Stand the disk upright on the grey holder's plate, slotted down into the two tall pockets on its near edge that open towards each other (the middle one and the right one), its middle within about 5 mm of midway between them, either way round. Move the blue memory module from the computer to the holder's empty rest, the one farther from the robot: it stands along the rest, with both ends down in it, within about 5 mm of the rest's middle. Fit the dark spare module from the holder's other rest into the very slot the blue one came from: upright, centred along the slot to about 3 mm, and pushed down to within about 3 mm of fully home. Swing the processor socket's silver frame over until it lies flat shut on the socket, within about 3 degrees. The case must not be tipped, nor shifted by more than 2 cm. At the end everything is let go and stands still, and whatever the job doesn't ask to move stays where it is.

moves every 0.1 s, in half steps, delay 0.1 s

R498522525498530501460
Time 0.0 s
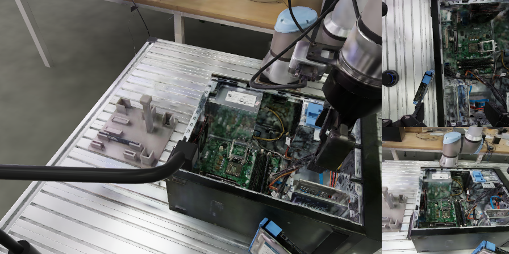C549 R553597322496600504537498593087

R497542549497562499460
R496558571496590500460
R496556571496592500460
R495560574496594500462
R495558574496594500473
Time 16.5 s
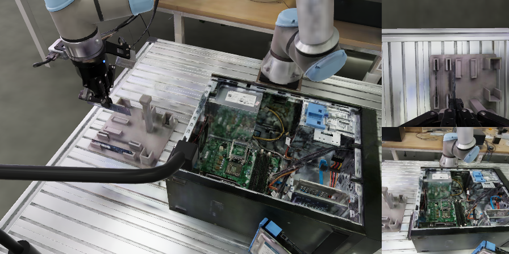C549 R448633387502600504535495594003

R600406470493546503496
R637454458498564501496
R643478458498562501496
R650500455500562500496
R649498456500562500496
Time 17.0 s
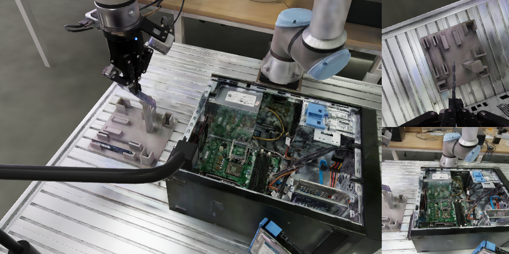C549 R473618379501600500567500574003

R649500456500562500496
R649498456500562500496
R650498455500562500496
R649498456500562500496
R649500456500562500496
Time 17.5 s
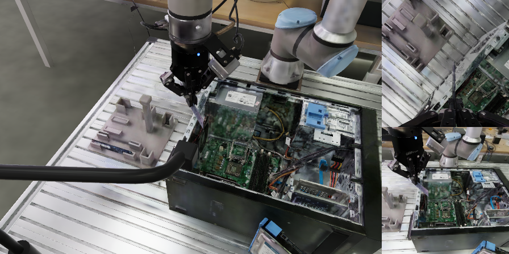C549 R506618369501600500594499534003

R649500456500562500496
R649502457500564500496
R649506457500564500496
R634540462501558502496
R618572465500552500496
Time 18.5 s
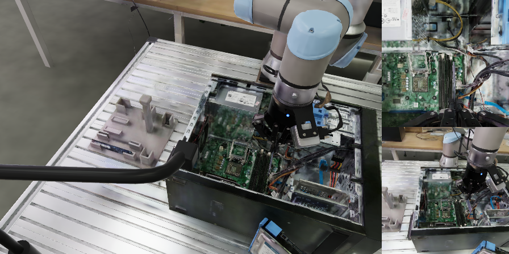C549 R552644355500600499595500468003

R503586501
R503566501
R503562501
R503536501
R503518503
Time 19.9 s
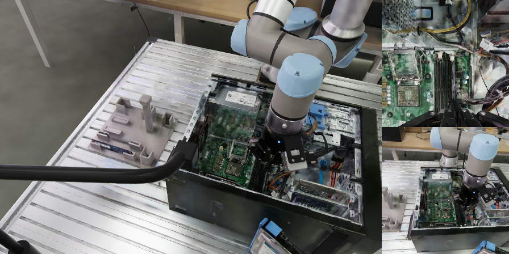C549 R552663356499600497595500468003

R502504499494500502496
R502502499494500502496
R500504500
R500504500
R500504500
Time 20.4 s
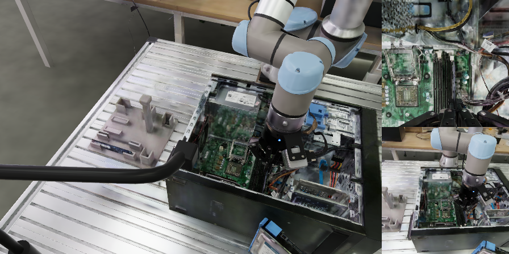C549 R552664356498600494595500468003

R503506501
R500506500
R498506501
R498504501
R499504503
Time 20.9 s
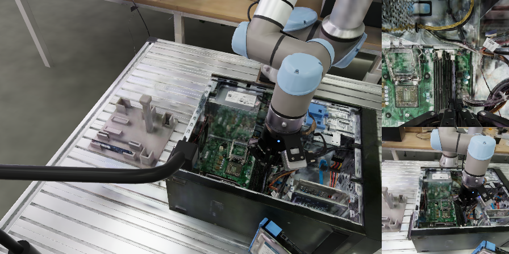C549 R552665356498600494595500468003

R499504503
R496504502
R498504501
R500504500
R502504499
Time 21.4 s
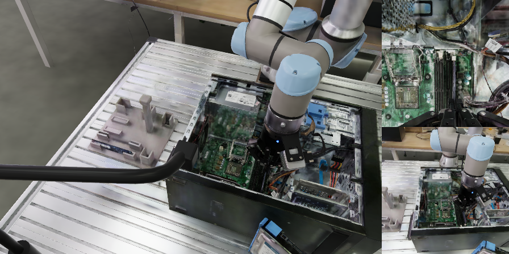C549 R552666356498600494595500468003

R504504498
R504506500504500498496
R504506500507500497496
R500504500507500497496
R499502498506500498496
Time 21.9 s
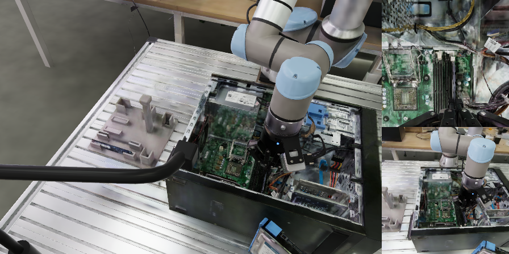C549 R552667356499600496595500468003

R497502499504500498496
R498504501504500500496
R498504501504500500496
hold
R497502499502502499496
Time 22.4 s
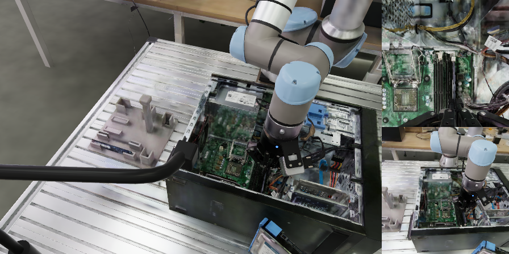C549 R552667356500600499595500468003

hold
R499502498
R502502499
hold
R502502499
R500506500
R500506500
R500506500
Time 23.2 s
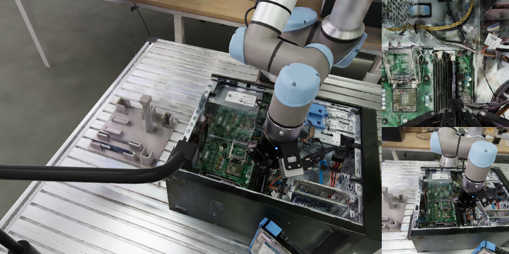C549 R552668356500600500595500467003

R500504500
R500506500
R500506500
R500506500
R500504500
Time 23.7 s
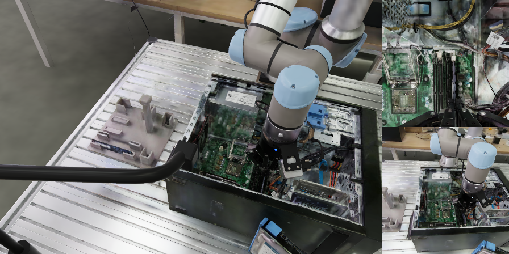C549 R552669356500600500595500467003

hold
R503504501
R503504501
R501504502
R501504502
R501504502
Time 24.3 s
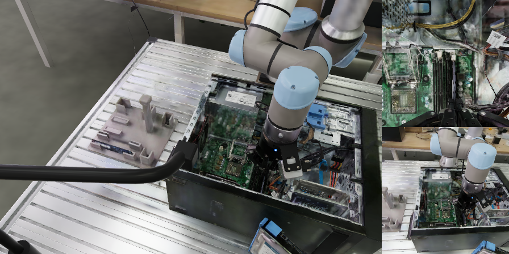C549 R552670355499600500595500467003

R503506501
R503506501
R503506501
R500500500
hold
R501498502
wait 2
R500500500500500500514
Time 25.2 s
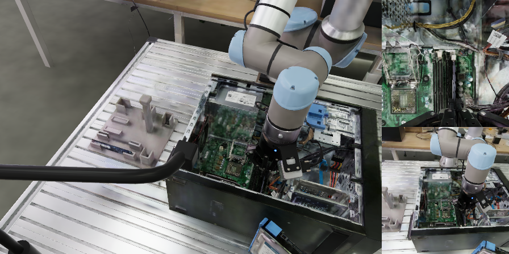C549 R552670355500600500595500467003

R500498500500500500514
R500498500500500500514
hold
hold
hold
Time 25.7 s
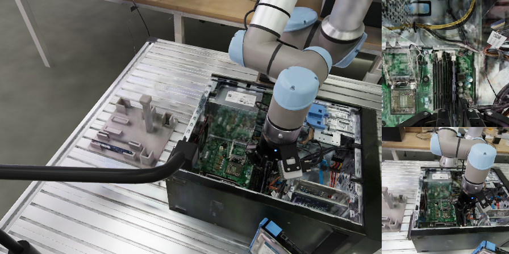C549 R552670356500600500595500467017

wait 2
R500478500
R500456500
R495442509502500499500
R488446518506500498500
R471468545519500494500
R460484563530500489500
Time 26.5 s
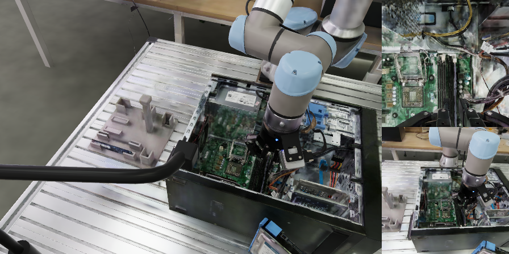C549 R551660358501600502595500467017

R449500579538500488500
R448504581538498486500
R451506578536498487500
R454504574534500488500
R473504544521500493500
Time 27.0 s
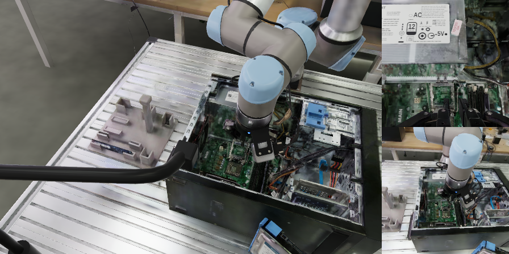C549 R540659374510595529595500468017

R487502521509500496500
hold
hold
hold
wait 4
R502512504500500500537
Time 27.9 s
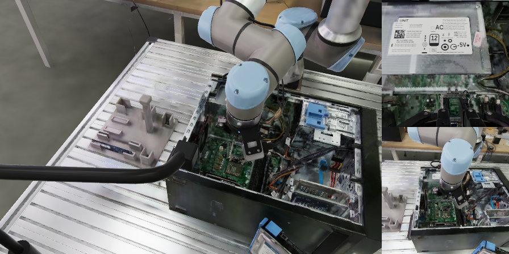C549 R537659378512593535595500468017

R504524509503500501537
R506534513503500501536
R506534515502500499523
R506530513500500500512
R505528511
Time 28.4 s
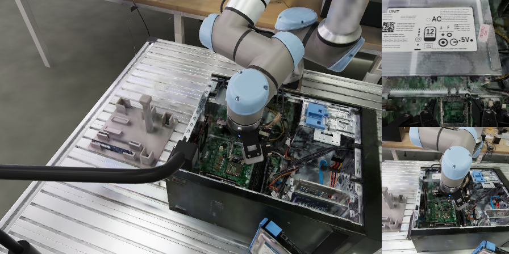C549 R538665380512593536595500468054

R504524509
R504522509
R502520510
R502520510
R501514508
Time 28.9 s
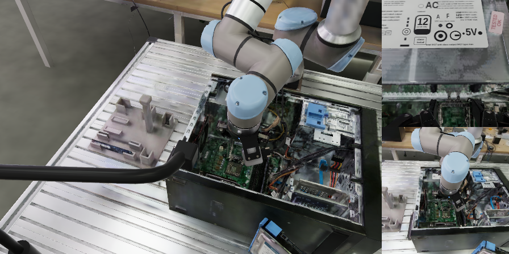C549 R539670382512593536595500468054

R502506504
hold
hold
R501500502500500500460
R500500500500500500460
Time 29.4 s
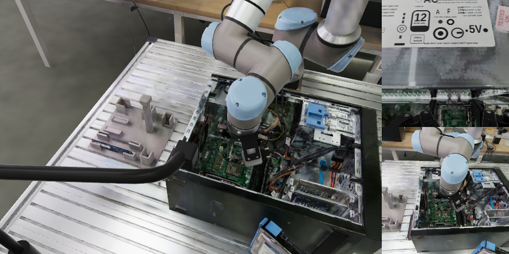C549 R539671382512593536595500468054

R500500500500500500460
R500500500500500500460
R500500500500500500460
R500500500500500500460
hold
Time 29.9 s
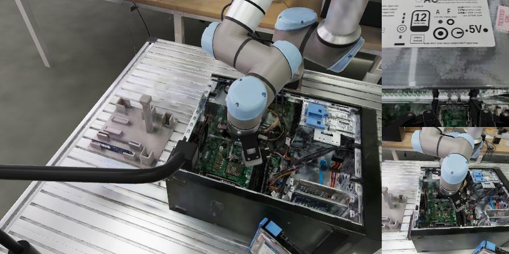C549 R539671382512593536595500468049

hold
R498490496
R497482493
R494474487496500500490
R493474483492500501490
R491476480490500502490
R492478477491500504490
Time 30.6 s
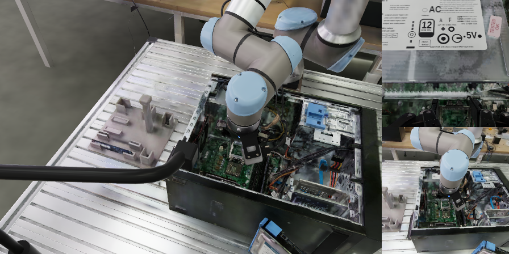C549 R538667381512593534595499468049

R491480473491500504490
R490480472491500504490
R490484472491500504490
R489484470491500504490
R489488470491500504490
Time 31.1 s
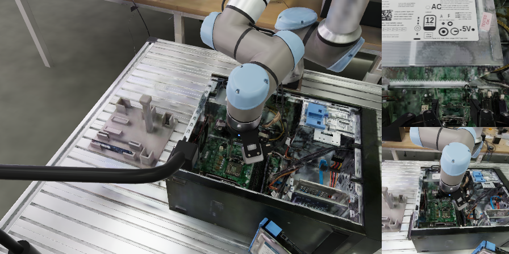C549 R537664376510595528595500468049

R488490468491500504490
R489494470491500504490
R488496468491500504490
R489500470490500502490
R489502470490500502490
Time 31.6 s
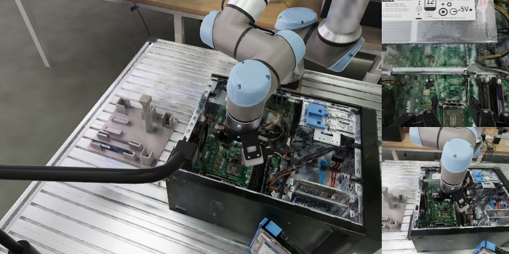C549 R535663370507597522595500468049

R490506472490500502490
R490508472493500503490
R491510473493500503490
R492512475493500503490
R492516475493500503490
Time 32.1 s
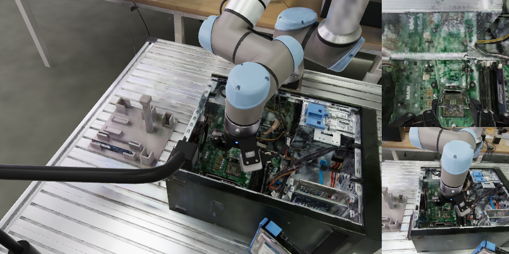C549 R532664364506599516595500468049

R492518477493500503490
R494520481493500503490
R495522483492500501490
R495524485492500501490
R496526486492500501490
